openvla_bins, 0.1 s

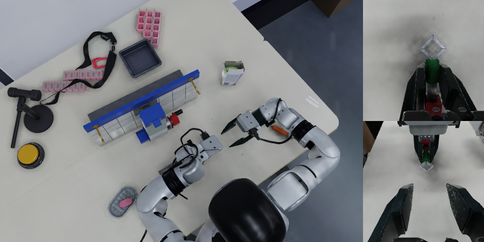R 144 54 1094, -76 56 31, -51 -83 25, 43. L 57 119 1122, 25 13 96, 52 82 -25, 15. Camera 1139, 0 -29 -96

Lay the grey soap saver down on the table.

128 128 128 128 128 128 131 128 128 128 128 128 128 0
